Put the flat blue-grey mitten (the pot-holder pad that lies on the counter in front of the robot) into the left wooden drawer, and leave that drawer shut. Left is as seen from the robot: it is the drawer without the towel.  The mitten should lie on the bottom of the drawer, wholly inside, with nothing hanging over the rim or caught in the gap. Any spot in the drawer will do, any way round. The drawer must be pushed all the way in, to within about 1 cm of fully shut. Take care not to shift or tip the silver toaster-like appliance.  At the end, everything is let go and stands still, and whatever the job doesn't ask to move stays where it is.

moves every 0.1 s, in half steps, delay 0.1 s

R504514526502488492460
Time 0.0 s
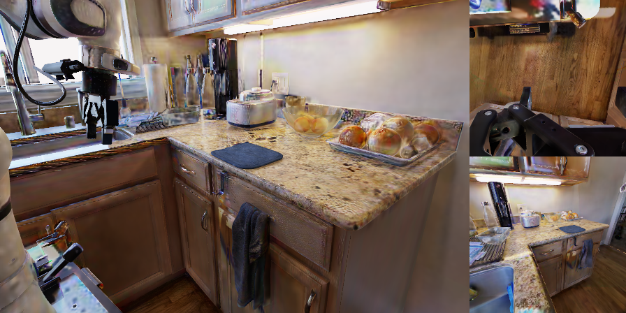C519 R414544407486597482427502568088e387439313

R507528553503478482460
R504530555503476482462
R503536569501472480472
R506536580502468478481
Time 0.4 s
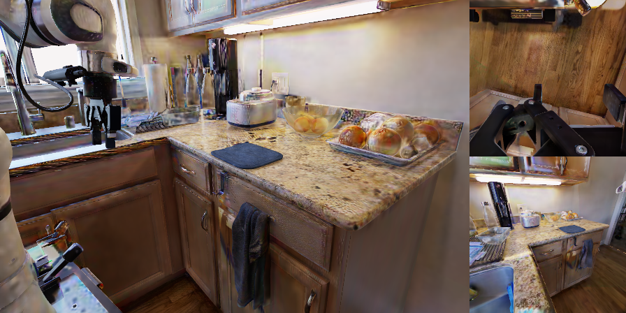C519 R415548414498599484419508559054e388438318

R507528570501474480490
R507532576501474480500
R509534585502472476500
R508528572501476480500
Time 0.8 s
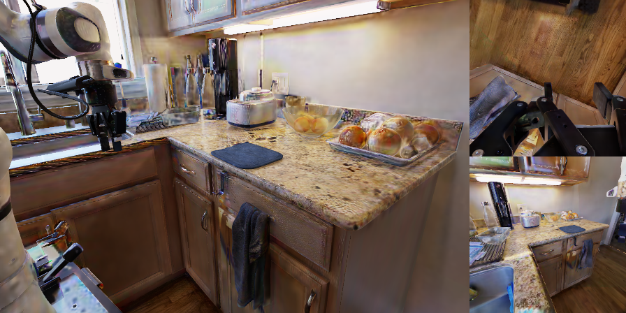C519 R416553423510598486413516547048e391436326

R507532578501476480500
R511536585504472478500
R510530575503478482500
R509534579503476480500
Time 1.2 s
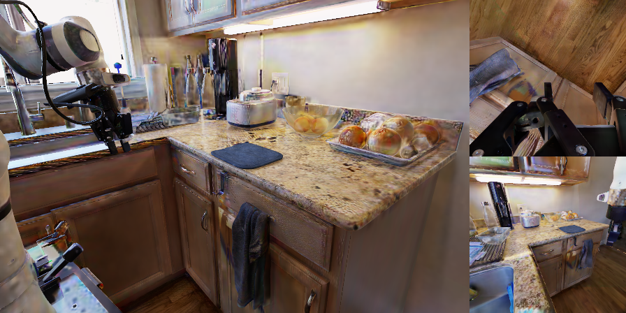C519 R417558433524597489410526534048e395436335

R509536587504474478500
R507530576504478483500
R504536582504476483500
R506538588505472481500
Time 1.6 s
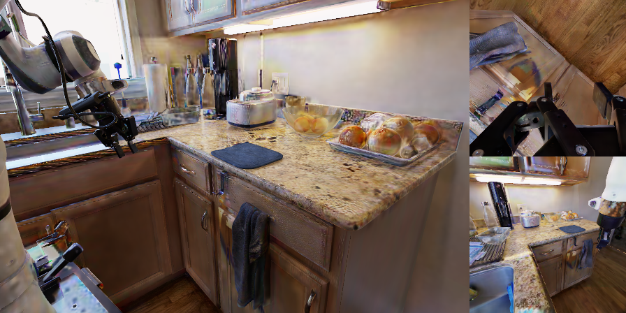C519 R418563442536593494409536522048e401437345

R505532576504478483500
R502536581504476483500
R504540590505474481500
R503532577504478485500
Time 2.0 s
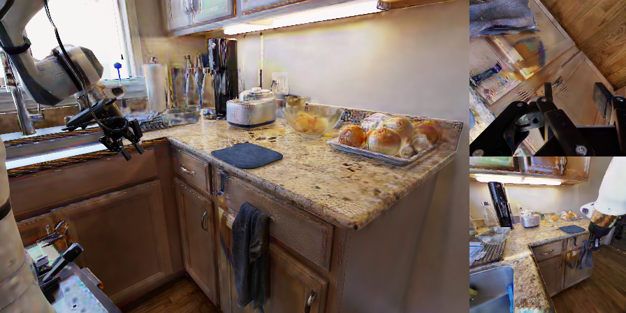C519 R420568454547588504412547508048e408440357

R500536579503476482500
R503538583504474478500
R504528571503480480500
R505534576504478478500
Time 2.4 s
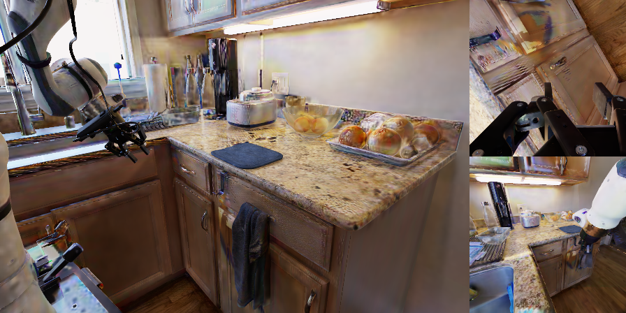C519 R420573463553584512415553498048e413444365

R509536585505474474500
R510530573504480478500
R509536577504478476500
R509536585505474474500
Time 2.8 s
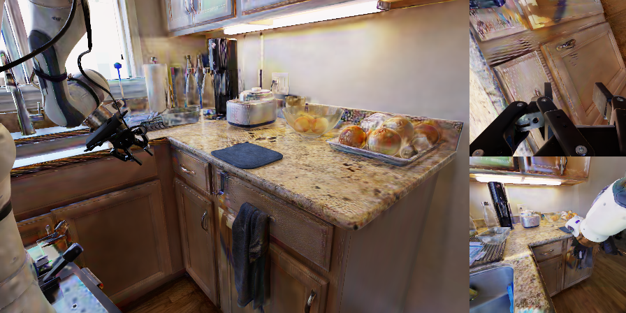C519 R421578474560577522424563487048e416451375

R508530572504478476500
R507534576504478476500
R509536585505474474500
R508528574505478479500
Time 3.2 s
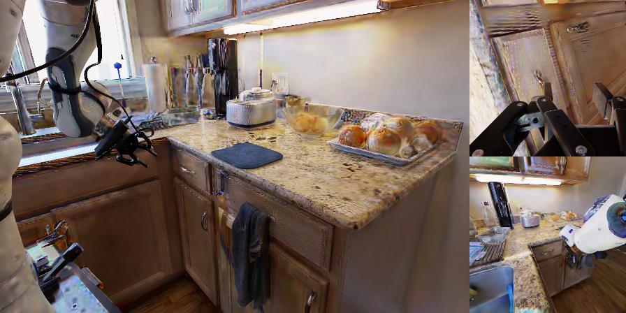C519 R422582482564570531433571479048e417456382

R510532575506478477500
R510532573506478477500
R508530572506478477500
R504522555504486483500
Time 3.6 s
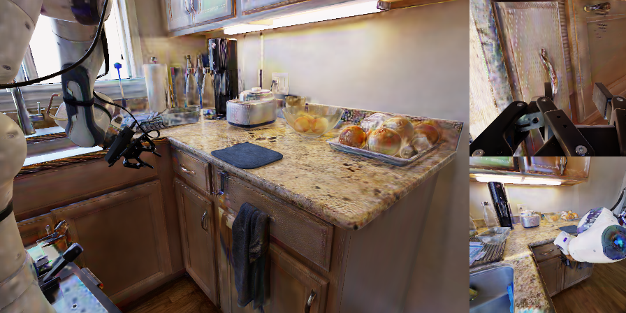C519 R423587492566563541444578472048e417463388

R504518549503488486500
R503512544505488487500
R506510543505488487500
R507510539503490486500
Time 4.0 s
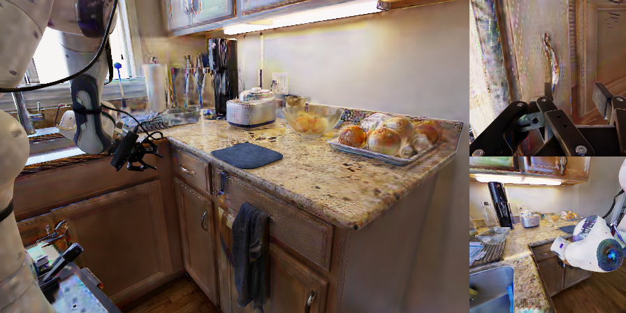C519 R423590498566559547450581469048e416468392

R506510534503492488500
R504508532503492488500
R503506530503492488500
R505506528503492488500
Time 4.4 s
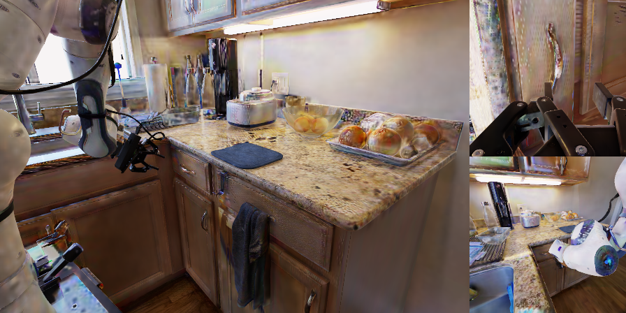C519 R423592501566556549454583468048e416470394

R504506526502494490500
R505504520502496492500
R504500516501498494500
R503498513
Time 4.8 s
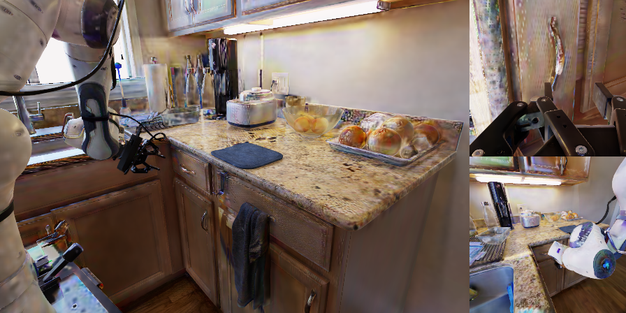C519 R423593502566555551456584467048e416471395

R503496511
R502496509
R502498509
R502498509
R504498509
R504498509
R504498509
R502498507
R501500504
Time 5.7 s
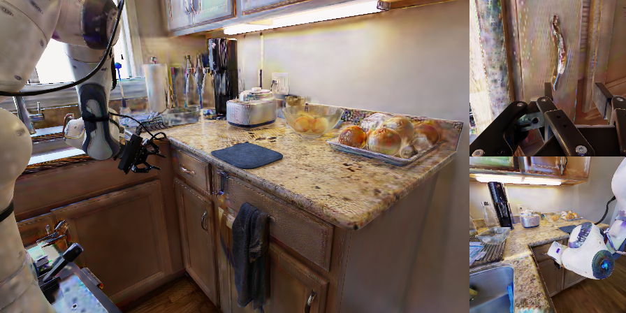C519 R424592503567554552457584468048e416472396

hold
hold
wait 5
R521514514
R545530526
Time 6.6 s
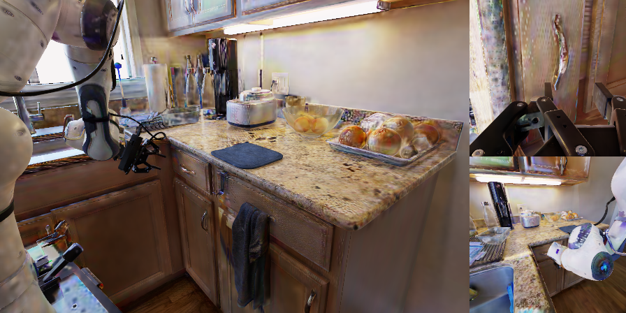C519 R424592504567553552458585468048e416473396

R541532525
R550544531
R552552538
R544546536499498506500
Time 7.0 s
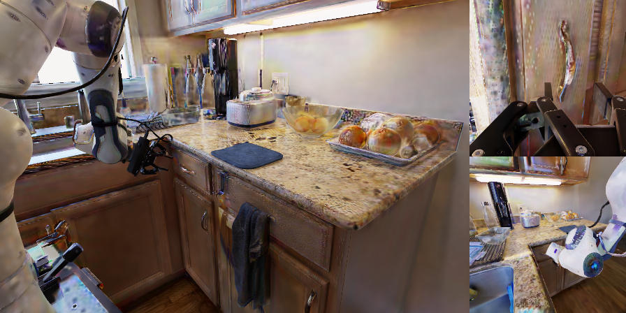C519 R433597508569550552461586469048e417478399

R548548537498498508500
R548548537498498508500
R542544536498498508500
R537540532498498508500
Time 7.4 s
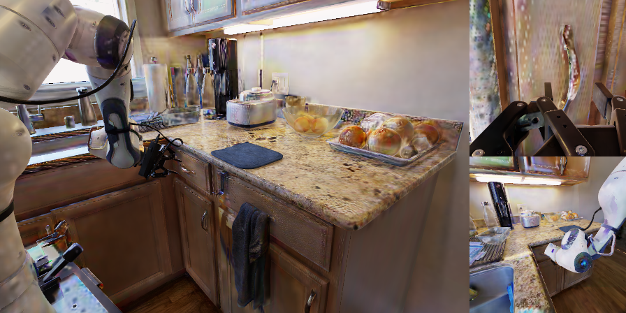C519 R440602512569550551461586468048e420483401

R526534525498498508500
R517526521498498508500
R509520515500498508460
R503514511500498506460
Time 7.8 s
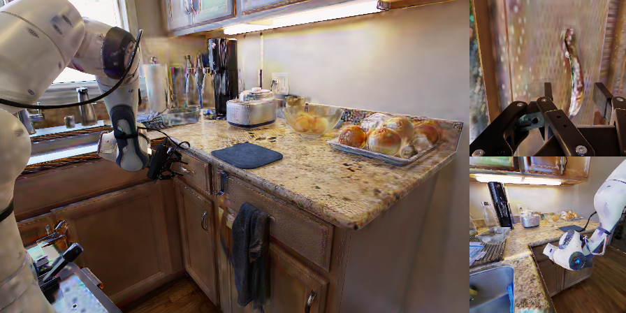C519 R444605515569551551460586468045e421487403

R500510506499498506460
R499510504498498508465
R498508501498498508473
R501500504500498506482
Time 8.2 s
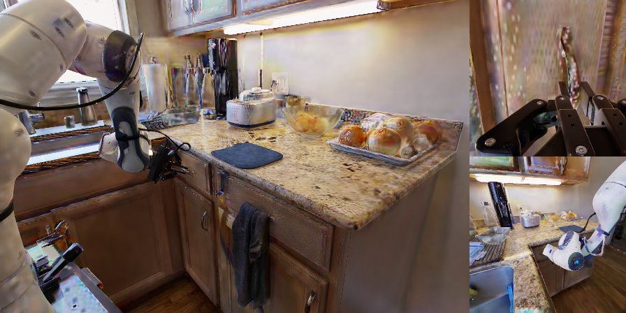C519 R444607515569551551460586468016e421488403

R491500496498498508484
R480500489498498510484
R456500470495498513484
R434500452492498516490
R410500433489498520490
R391502418486498523490
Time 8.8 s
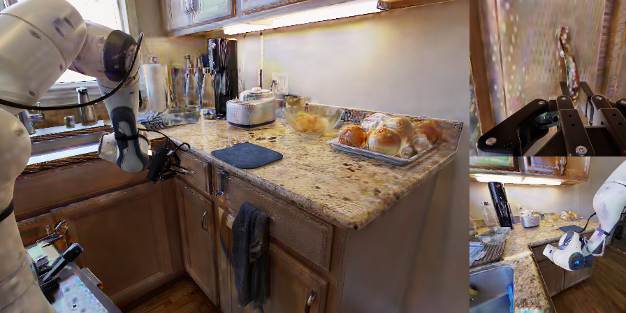C519 R441607513568553550458585467016e421487402

R384502412486498523490
R379502409485496525490
R379502409486496523490
R379502409486496523490
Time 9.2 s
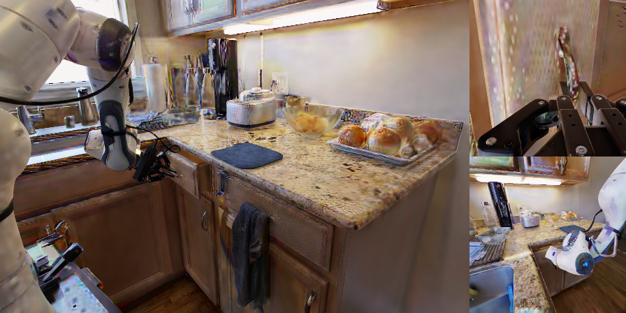C519 R428607503564561547452579462016e419481400

R400500425489496520490
R400502425488496522490
R398502422488498522490
R393502419488498524490
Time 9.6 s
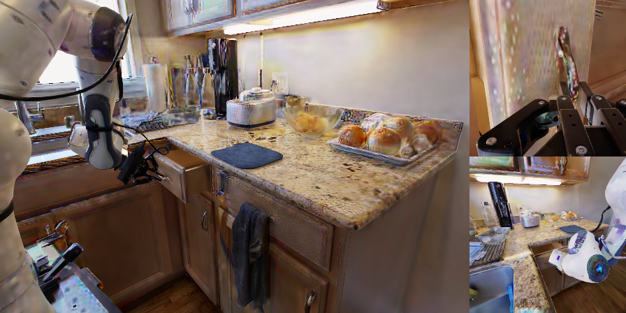C519 R420607497561566544449575459015e417476398

R407502429491498520490
R404502426488496522490
R398502422488498522490
R391502416488498524490
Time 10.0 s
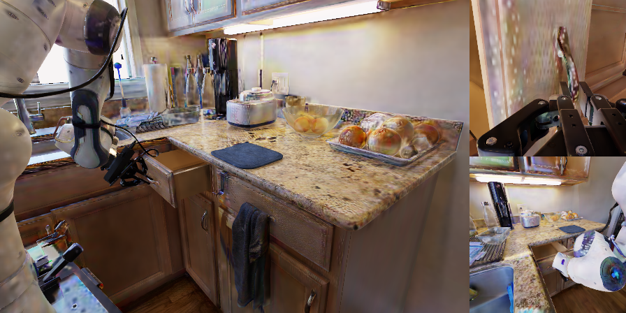C519 R410607490558570541445571457015e415473396

R405502428490498522490
R405502428490496522490
R408502431491496520490
R412502432491498520490
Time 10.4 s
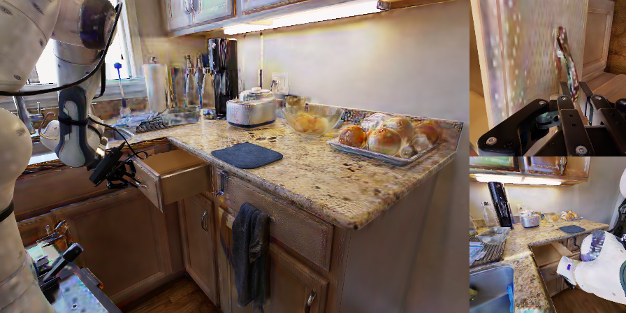C519 R401607482554575539441566454015e414470395

R417502437491498520490
R429502447493498519490
R436502451494498517490
R443502456494498515490
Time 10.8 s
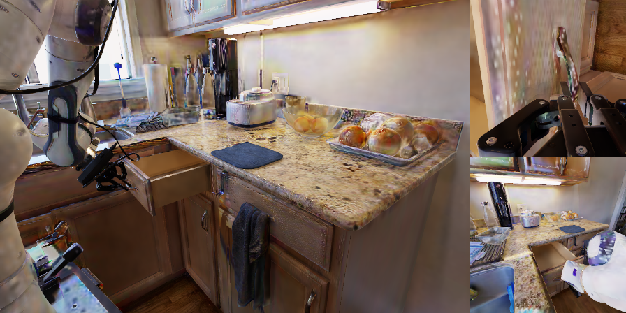C519 R395607478551578537439563452015e412469394

R445502459494500515490
R446502459494500515490
R448502460496500515490
R448502460496498515490
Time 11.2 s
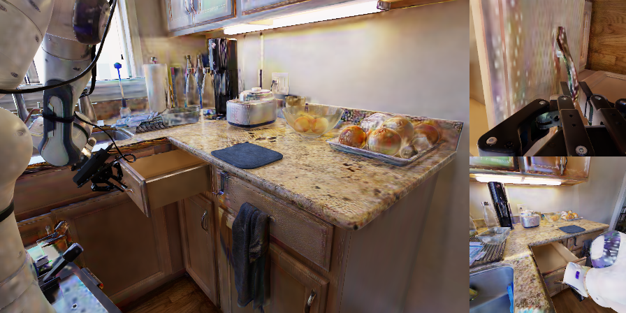C519 R392607475550579535438561451014e412468393

R448502460496498515490
R450502462496500515490
R455502466497500514526
R459502469497500514526
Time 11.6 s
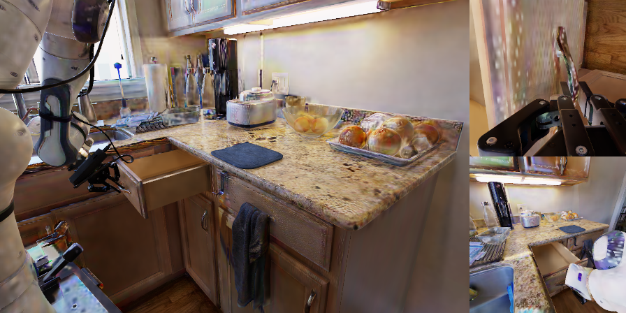C519 R390607474549580535438560450015e412467393

R462502472497500512525
R472498474498502510517
R479496478498502510508
R487496480498504508500
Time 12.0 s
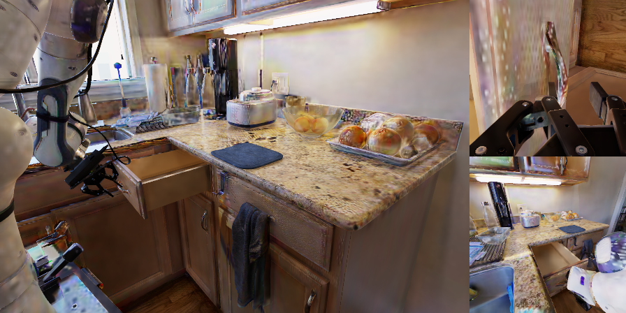C519 R387608473547581535437559449040e411467393

R490496481498504508500
R490496481498504508500
R490496481498504508500
R490496481498504508500
R490496481498504508500
R490496481498502508500
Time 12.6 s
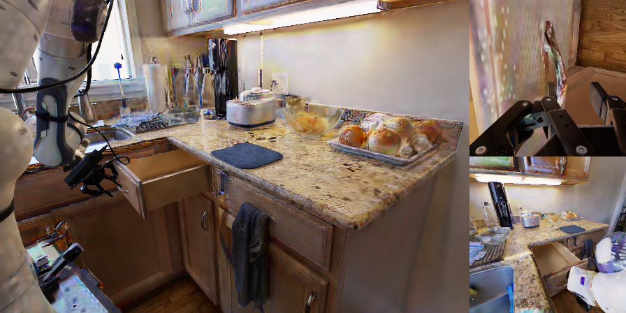C519 R386608473547581535436558449040e411467393

R490496481499502506500
R494496484
R496496484
R495498486
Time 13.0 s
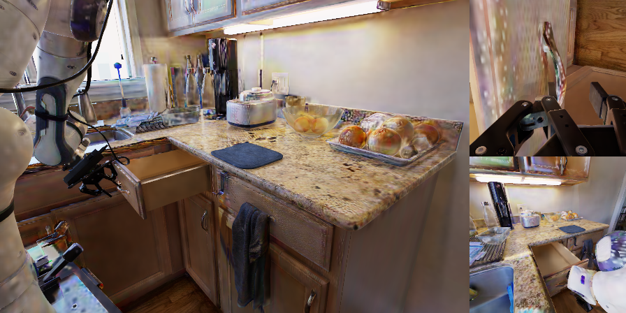C519 R386608472545582534435557449040e411466392

R495498486
R495498486
R495498486
R495498486
R497498489
R498498491
R500500494
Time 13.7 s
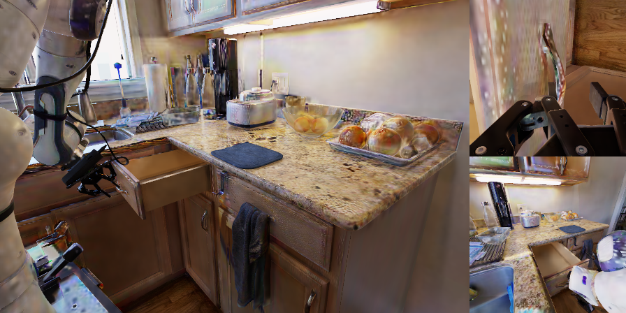C519 R385607471545583534435556449040e411466392

hold
hold
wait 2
R500466498
R499428496
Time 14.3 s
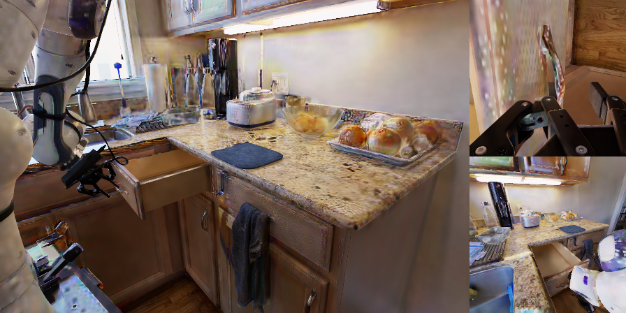C519 R384606470544583533433555450040e411463390

R511394490500500502500
R527368492
R559356488500496498460
R583356482501494496460
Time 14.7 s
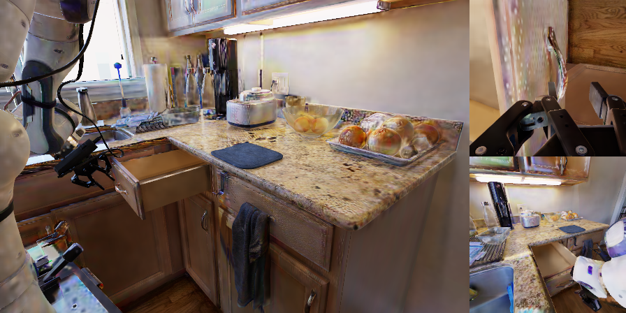C519 R384594468542585531431552450038e411456382

R605366476499494498463
R619374473499494498472
R619394479499494496481
R613412486500494494490
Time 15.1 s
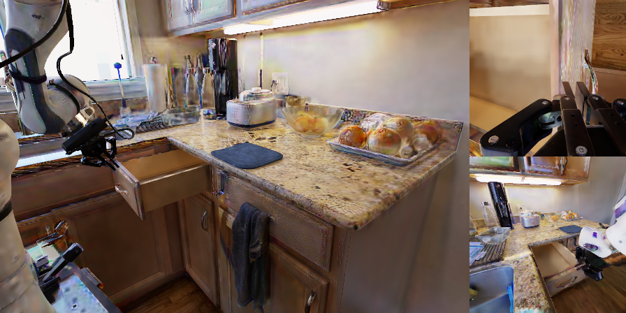C519 R399578464539587530429549450001e410445366

R600428491500494494500
R596446498499494496500
R599456507500494498500
R604462512500494498500
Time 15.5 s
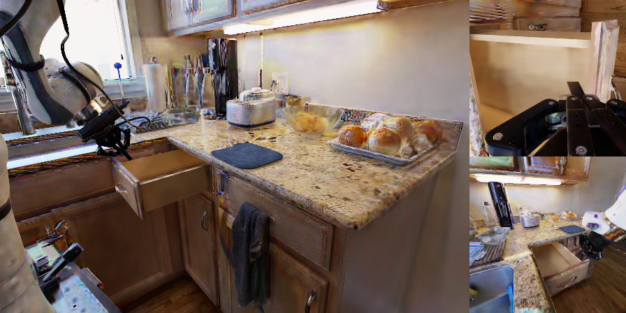C519 R412571461540587529429549450000e409440357

R579468514500494498500
R579470514499494496500
R581470515499494496500
R593470516499494498500
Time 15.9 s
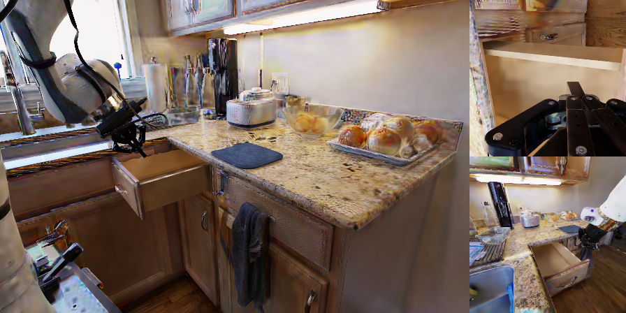C519 R424570461539587529429549450000e410439354

R578472516500494498500
R582472517500494498500
R586472518499494496500
R596470519499494496500
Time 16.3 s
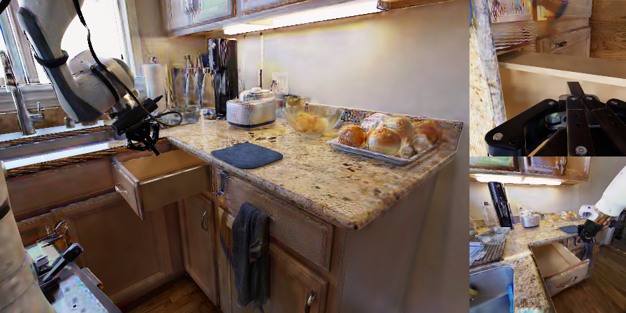C519 R435568461538588528428547450000e412439353

R579472520499494496500
R585470524499492496500
R591470525499492498500
R601468526499494498500
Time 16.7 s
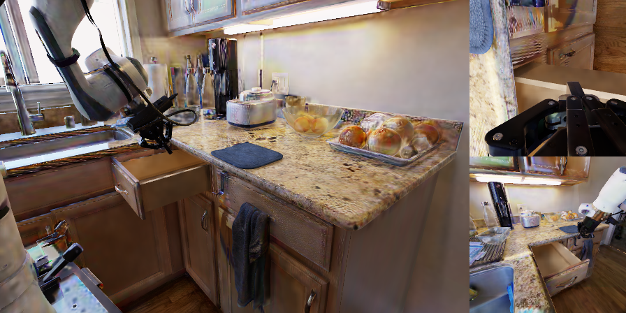C519 R448566460537589528427546449000e414439352

R584472528499494496500
R588476529499494496500
R590480529499492498500
R602482530498492500500
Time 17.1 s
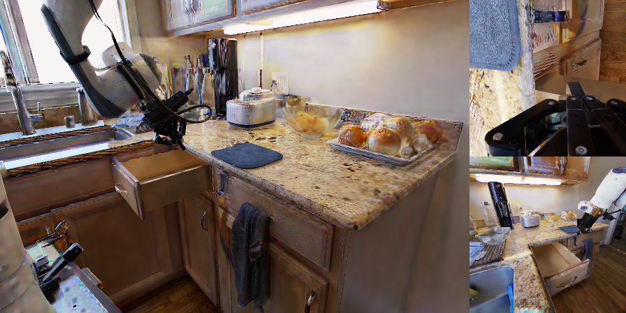C519 R458564460538588527428547449000e416439352

R585486530498492500500
R589488531498494500500
R593488530498494500500
R604486531498492500500
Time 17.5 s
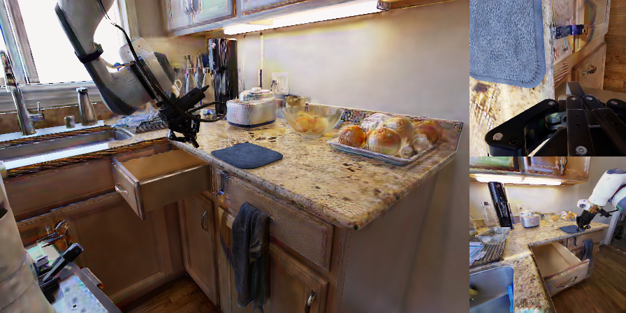C519 R469562460537589527427546450000e419440353

R587488531498492500500
R591490530498492500500
R595490531498492500500
R602490530498492500500
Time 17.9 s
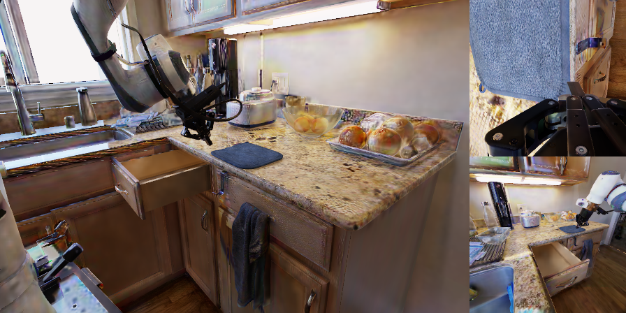C519 R480561461536589527427545449000e423441353

R590490529498494500500
R584494528496494499500
R574494527496492499500
R568496526496492499500
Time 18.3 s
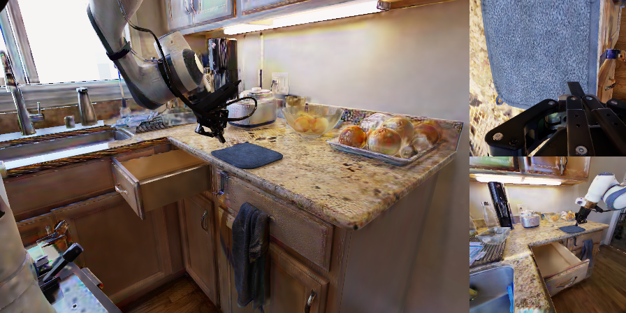C519 R491559462535590527426544449000e428443354

R564496523496494499500
R559496521497494497500
R551496519495494497500
R547498518495494497500
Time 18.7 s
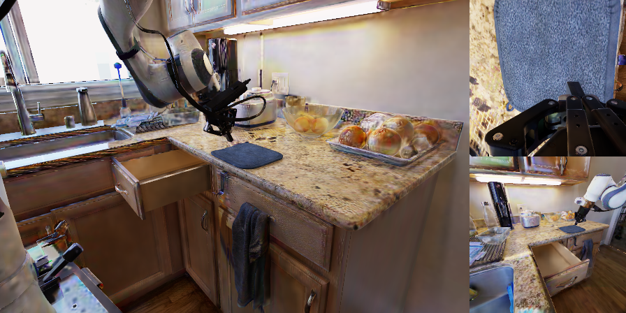C519 R496559463535589527426545449000e430444355

R545498518494494499500
R545498516494494499500
R545498516494496499500
R540498514494496499500
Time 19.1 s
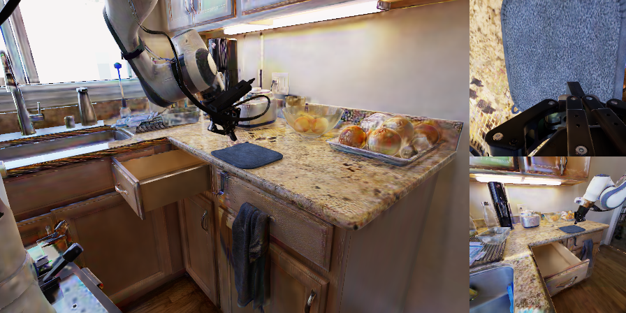C519 R499558463535589528426545449000e431444355

R534500513494496499500
R528500513492494498500
R526500513493494496500
R524500512493494496500
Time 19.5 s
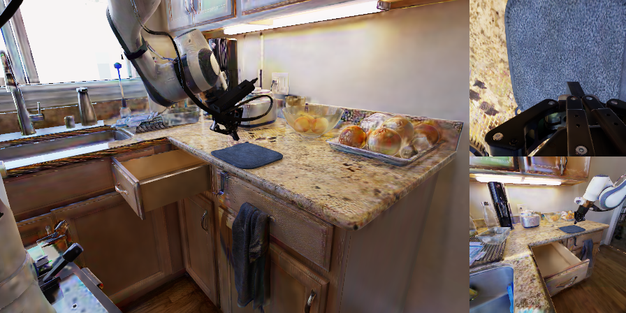C519 R500558463535589528426545449000e432445356

R524500512493496496500
R524500512493496496500
R524500512493496496500
R524500512493496496500
R524500512493496496500
R521500514495494497500
R515500512497496497500
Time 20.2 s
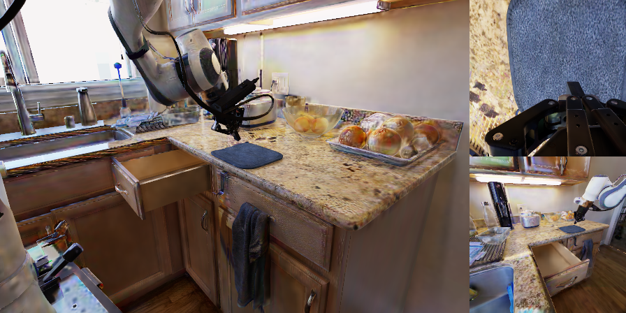C519 R502558464535590526427544447000e433445356

R511500507
R505500503
R504498501
R504496501
